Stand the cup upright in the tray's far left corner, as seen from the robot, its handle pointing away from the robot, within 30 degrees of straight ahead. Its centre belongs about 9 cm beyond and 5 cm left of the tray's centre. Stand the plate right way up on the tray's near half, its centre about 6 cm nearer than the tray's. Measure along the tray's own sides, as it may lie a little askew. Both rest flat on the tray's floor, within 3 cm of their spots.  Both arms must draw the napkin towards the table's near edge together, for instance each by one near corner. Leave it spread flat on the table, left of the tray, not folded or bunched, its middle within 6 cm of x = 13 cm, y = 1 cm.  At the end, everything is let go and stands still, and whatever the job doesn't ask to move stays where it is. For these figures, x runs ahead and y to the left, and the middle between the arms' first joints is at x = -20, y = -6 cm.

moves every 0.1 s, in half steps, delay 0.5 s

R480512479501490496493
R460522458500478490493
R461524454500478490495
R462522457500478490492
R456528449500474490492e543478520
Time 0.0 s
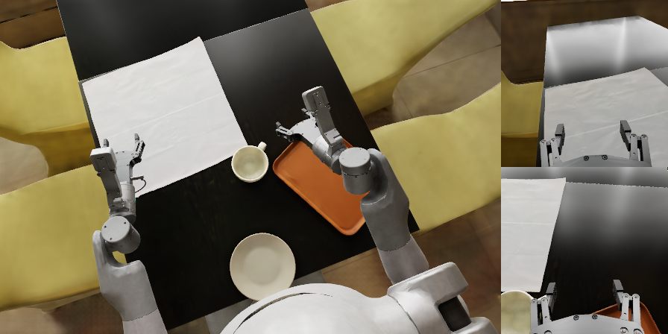C574 R527711343459558570587501550071e595703235 L417712331481526595598501520070e452707193

R461522456500478490495e540478523
R462524457500478490492
R455522453502476490493
R461522456502478490495
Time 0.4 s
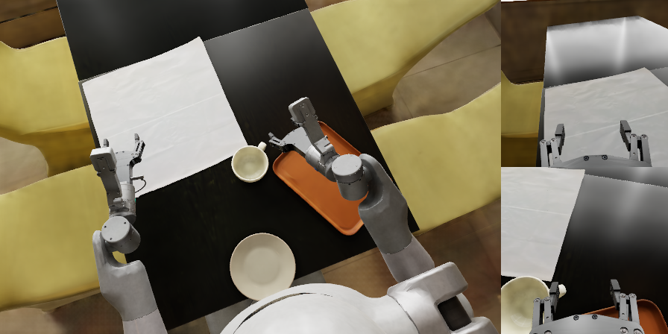C574 R521714336454560565580496560063e599701236 L417712331481526595598501520070e452707193

R459522456500478490491
R458522458500476490492
R462522461500478490495e512486539
R480514479501488494500
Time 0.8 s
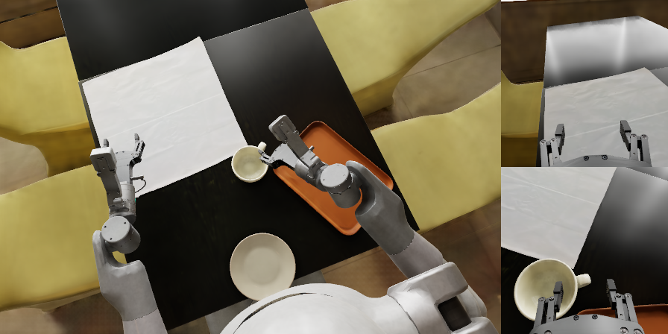C574 R512720327448564557568491572053e606698240 L417712331481526595598501520070e452707193

R483510484501490496492
R484512482501490496492
R482512480501490494495
R485510484501492496500
